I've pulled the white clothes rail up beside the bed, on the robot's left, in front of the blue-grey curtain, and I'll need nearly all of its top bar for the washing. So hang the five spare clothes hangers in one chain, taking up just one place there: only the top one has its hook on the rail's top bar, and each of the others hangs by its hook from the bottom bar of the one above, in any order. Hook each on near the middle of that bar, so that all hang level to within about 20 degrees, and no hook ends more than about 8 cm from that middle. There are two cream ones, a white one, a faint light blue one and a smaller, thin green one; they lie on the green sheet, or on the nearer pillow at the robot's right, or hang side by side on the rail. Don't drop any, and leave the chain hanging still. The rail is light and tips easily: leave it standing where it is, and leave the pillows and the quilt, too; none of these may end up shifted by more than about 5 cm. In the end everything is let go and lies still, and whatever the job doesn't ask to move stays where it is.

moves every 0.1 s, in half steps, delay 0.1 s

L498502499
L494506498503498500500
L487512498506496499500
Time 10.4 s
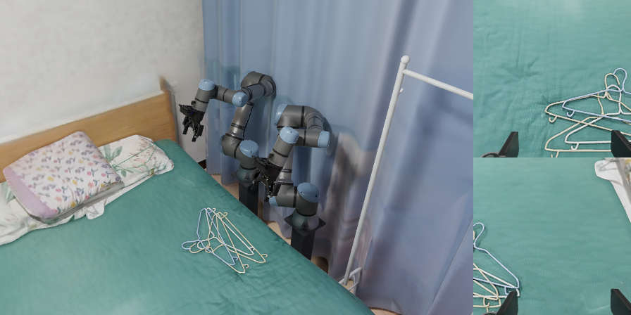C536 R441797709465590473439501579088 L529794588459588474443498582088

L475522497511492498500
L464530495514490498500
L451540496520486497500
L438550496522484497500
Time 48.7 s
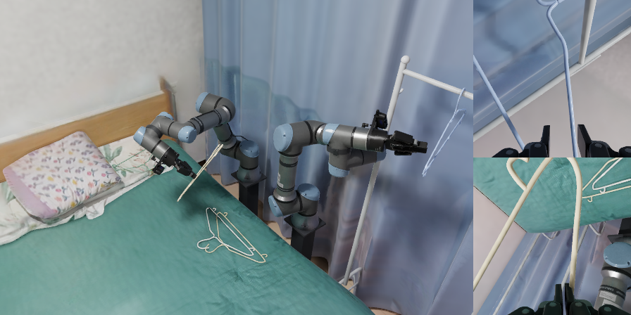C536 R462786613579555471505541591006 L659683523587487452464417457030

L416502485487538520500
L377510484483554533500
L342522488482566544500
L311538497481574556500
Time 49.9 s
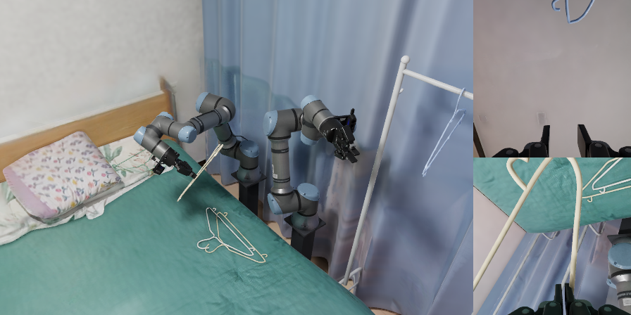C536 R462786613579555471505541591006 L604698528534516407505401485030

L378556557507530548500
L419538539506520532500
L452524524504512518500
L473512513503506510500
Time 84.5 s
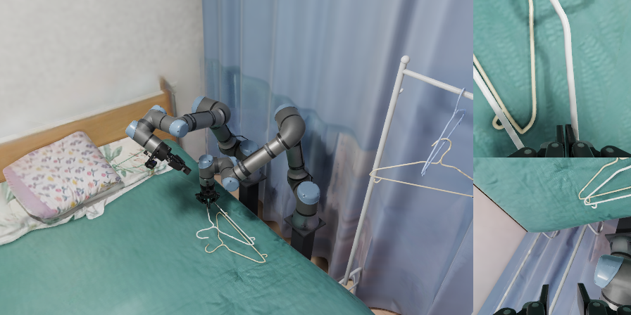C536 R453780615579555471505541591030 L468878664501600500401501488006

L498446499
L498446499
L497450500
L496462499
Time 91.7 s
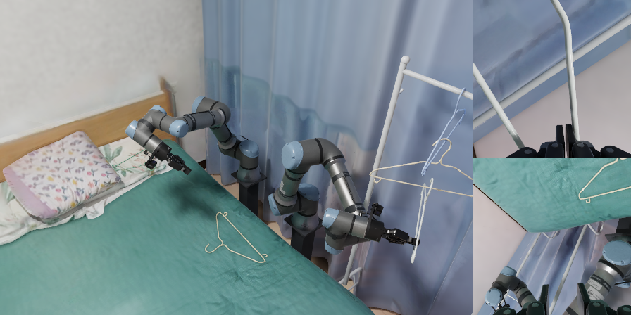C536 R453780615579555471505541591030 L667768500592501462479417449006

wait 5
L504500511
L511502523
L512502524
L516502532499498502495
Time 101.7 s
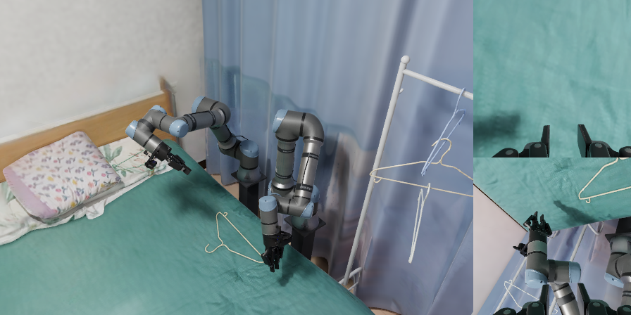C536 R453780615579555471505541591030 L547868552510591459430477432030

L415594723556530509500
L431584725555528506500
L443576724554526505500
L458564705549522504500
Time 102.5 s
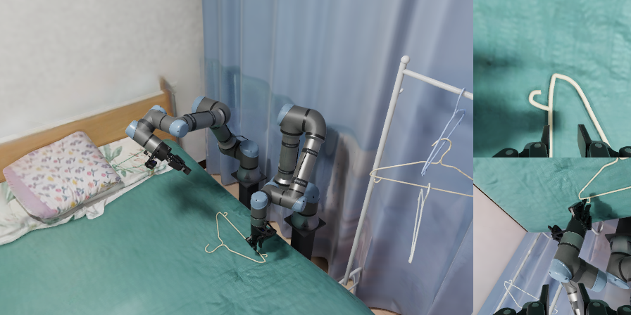C536 R453780615579555471505541591030 L532886599500600497418499443030

L498504516
L500502507
L499502504
hold
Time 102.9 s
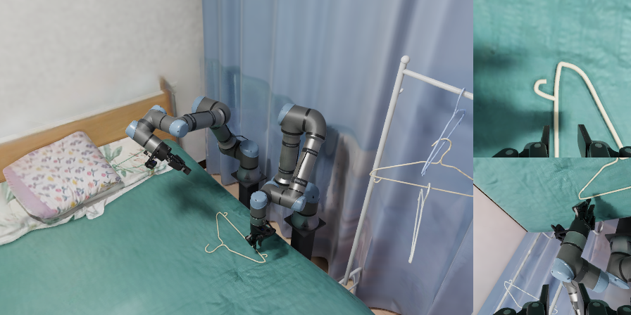C536 R453780615579555471505541591030 L531887601500600500418500443030

hold
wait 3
L501508498500502500494
L501516498500502500494
L501524498500502500494
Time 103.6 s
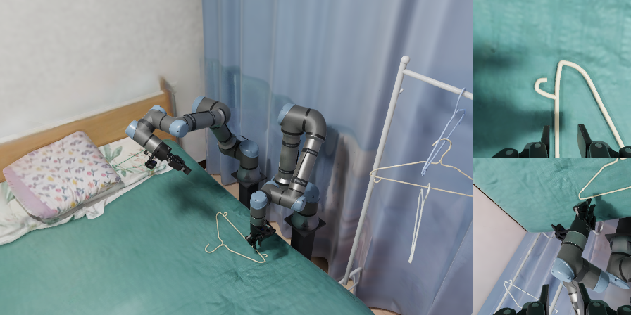C536 R453780615579555471505541591030 L531887602500600500418500443030

L501528498
L501528498
L501526498
L501520498
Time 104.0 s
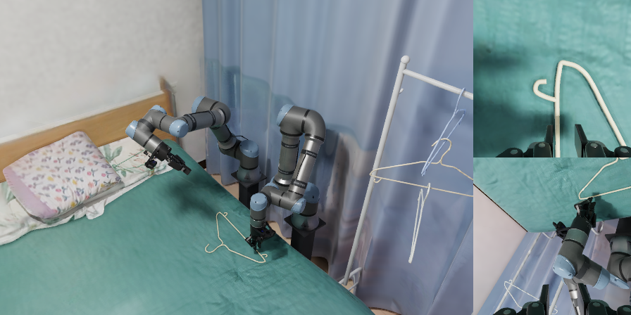C536 R453780615579555471505541591030 L531890602500600500417500444024

L501518498
L501516498
L501516498
L500516497
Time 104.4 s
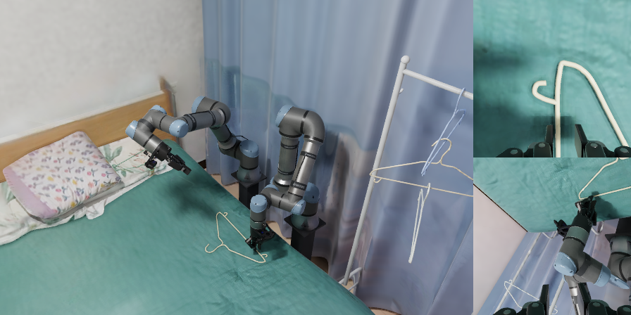C536 R453780615579555471505541591030 L531892602500600500417500444024

L500516497
L500514497
L501512498
L501512498
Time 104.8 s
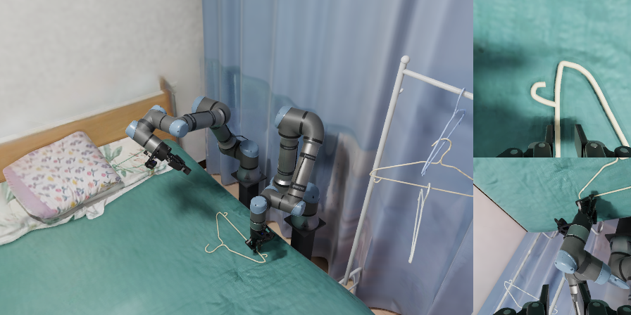C536 R453780615579555471505541591030 L531894602500600500417500444024

L501510498
L501510498
L501508498
L501508498
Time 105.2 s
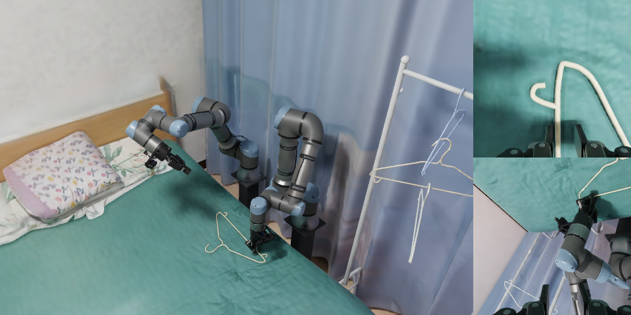C536 R453780615579555471505541591030 L531896602500600500417500444024

L501508498
L501508498
L501508498
L501508498
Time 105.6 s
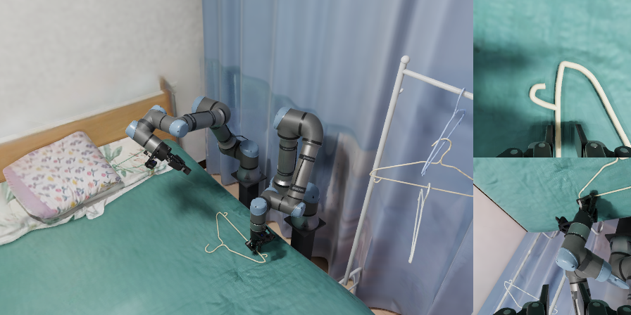C536 R453780615579555471505541591030 L532897602500600500417500444024

L500508500
L498508499
L498508499
L498506499
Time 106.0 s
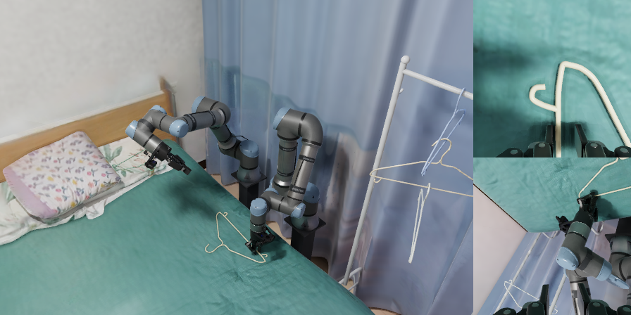C536 R453780615579555471505541591030 L532898602500600500417500444024

hold
hold
L500500500
L500500500
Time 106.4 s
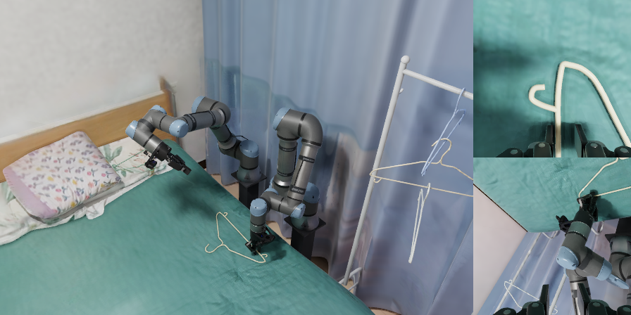C536 R453780615579555471505541591030 L531898602500600500417500444024

hold
hold
L500500500500500500476
L500500500500500500476
L500500500500500500476
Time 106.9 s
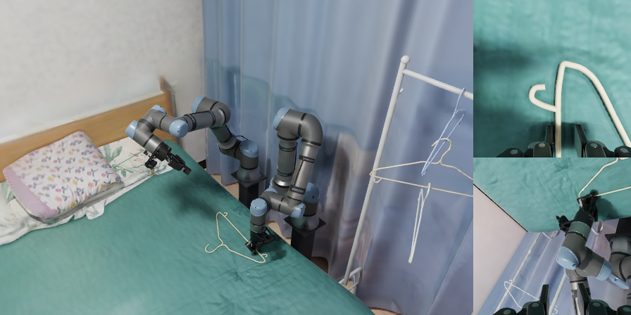C536 R453780615579555471505541591030 L531898602500600500417500444024

hold
L500500500500500500485
L500500500500500500495
L500500500500500500495
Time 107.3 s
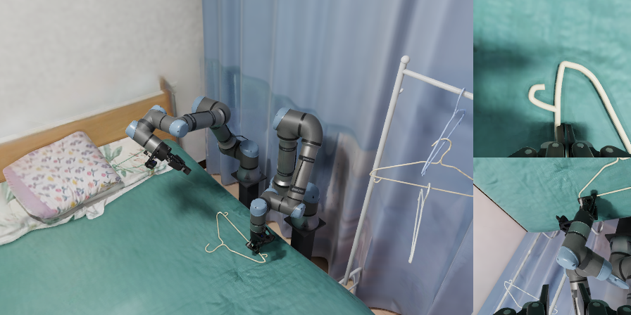C536 R453780615579555471505541591030 L531898602500600500417500444005

L500500500500500500495
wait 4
L500488500
L500476500
L500464500
L500456497
L498452499
L498452499
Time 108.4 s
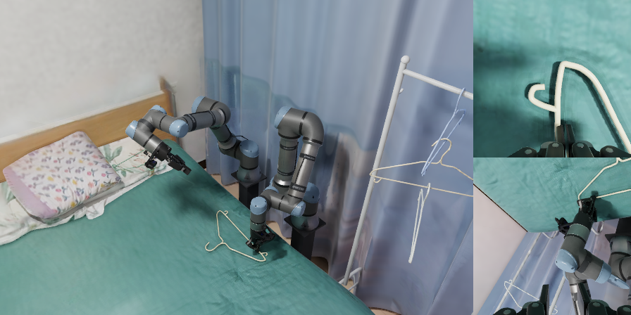C536 R453780615579555471505541591030 L532894602500600500417500444005

L498452499
L498452499
L498450499
L501450498
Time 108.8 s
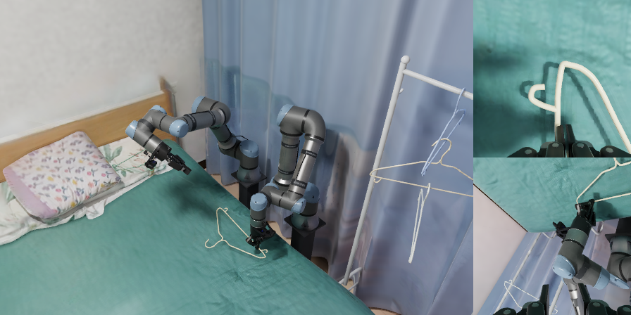C536 R453780615579555471505541591030 L531889602500600500417500444005

L501448498
L501452498
L501464498
L500474497
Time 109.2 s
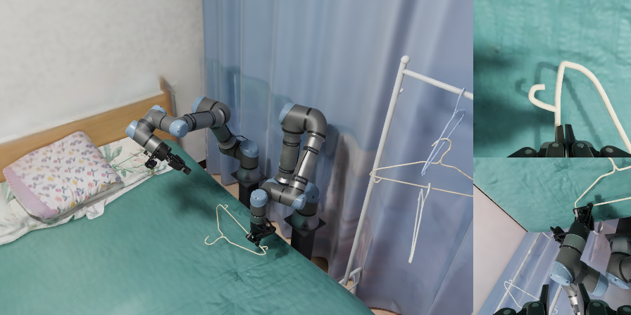C536 R453780615579555471505541591030 L531883602500600500417500444005

L500484497
L500492497
L500494497
hold
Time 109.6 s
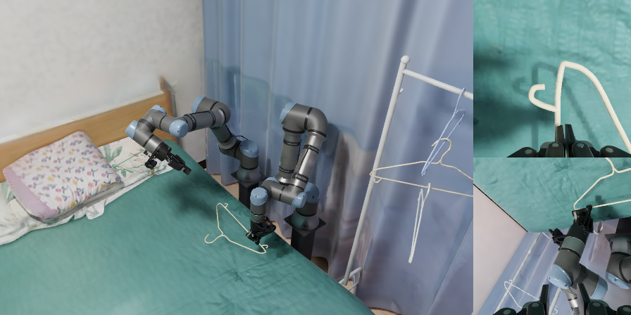C536 R453780615579555471505541591030 L531881602500600500417500444005

hold
hold
hold
hold
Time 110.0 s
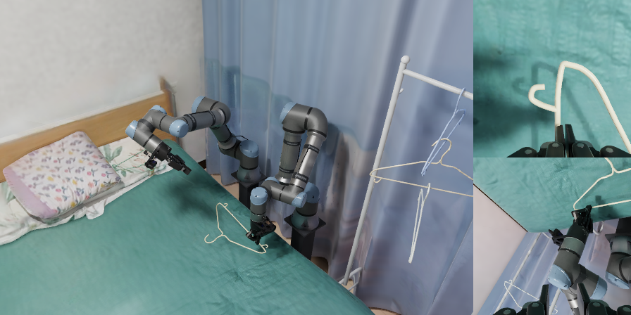C536 R453780615579555471505541591030 L531880602500600500417500444005

hold
L501502498
L500500493501504498495
L501496481504508498495
L501492466507516498495
L504490448509522494495
L507486433512528494495
L509484417516534495495
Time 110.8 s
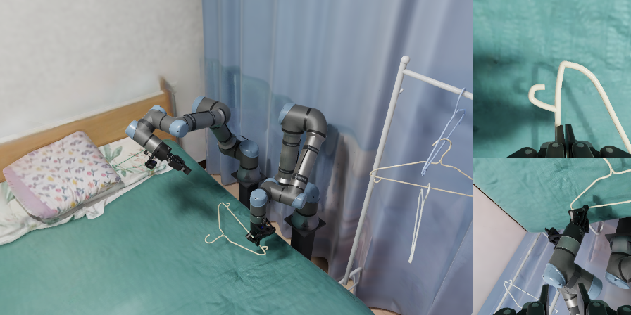C536 R453780615579555471505541591030 L532880598501600502414502449005

L514482404518540496495
L518482391522544497495
L525482382524548498495
L531484374527552500495
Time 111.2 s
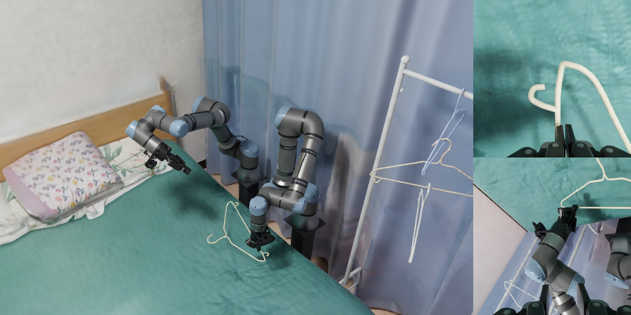C536 R453780615579555471505541591030 L533877587504600509407507463005

L540486365529556504495
L548488359531558505495
L557490356533560509495
L566492354535560513495
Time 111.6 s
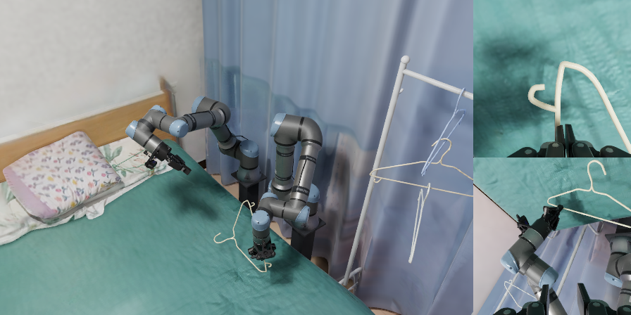C536 R453780615579555471505541591030 L537875571507598519401509486005

L573496355535560516495
L580500358536560522495
L587504363537560525495
L593508367534558528495
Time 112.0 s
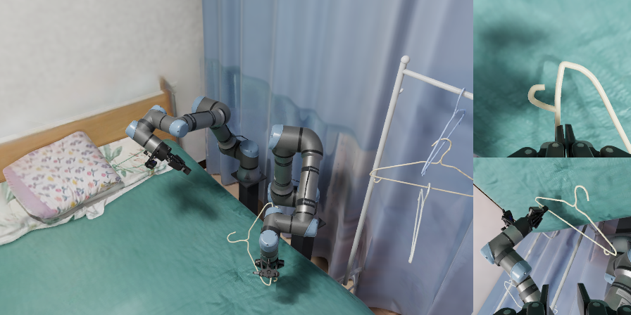C536 R453780615579555471505541591030 L545875553507595532401503512005

L597510375535556531495
L601514383533554532495
L601516393531550535495
L601516403528546536495
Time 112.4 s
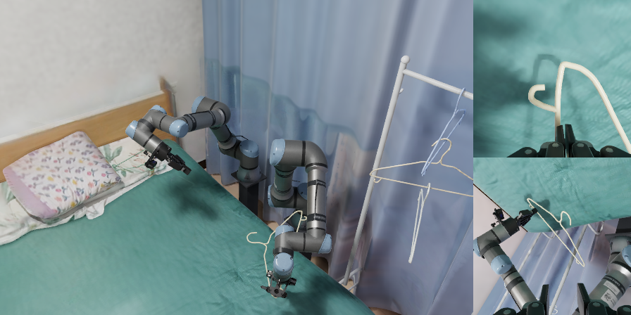C536 R453780615579555471505541591030 L557875538505590544407488534005

L597518413525542536495
L593518425524538535495
L585518436521534533495
L576516447519530529495
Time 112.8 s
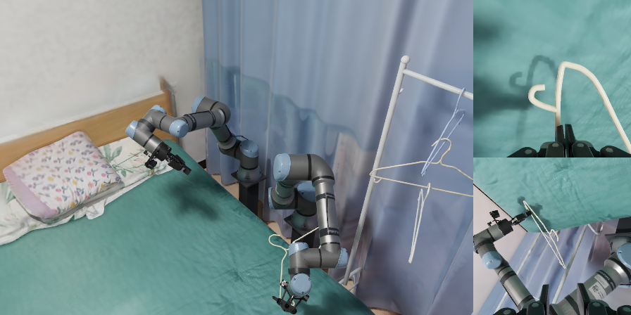C536 R453780615579555471505541591030 L568877527500585553418470548005

L565516456514524525495
L552512466512520521495
L538510476508514516495
L525508486506508509495
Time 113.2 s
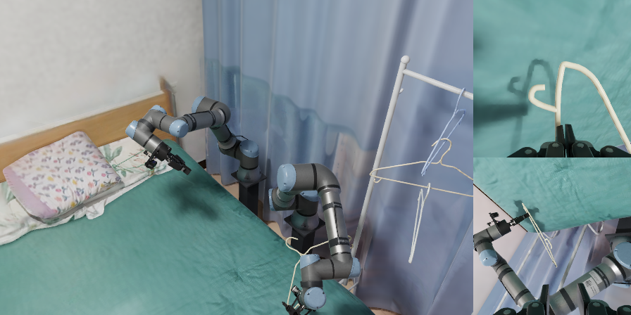C536 R453780615579555471505541591030 L576879521497581558427459554005

L515504494504506505495
L507504498
L503502500
hold
